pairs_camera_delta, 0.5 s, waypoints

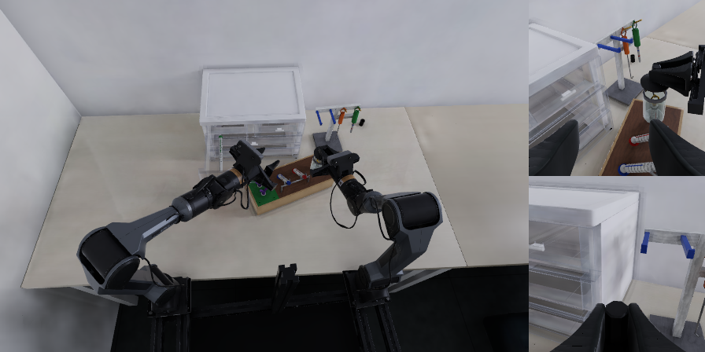R 196 -85 983, -35 -73 58, 93 -31 18, 15. L 11 -53 860, 62 -43 66, 71 66 -24, 50. Camera 990, 1 -50 -87

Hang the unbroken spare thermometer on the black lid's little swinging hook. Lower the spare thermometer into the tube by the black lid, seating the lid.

R: position x=-3 y=+7 z=+8 rotation rx=+0.2 ry=-0.3 rz=-0.5 grip=-6 | L: position x=+0 y=+0 z=+0 rotation rx=+0.0 ry=-0.1 rz=+0.1 grip=+1
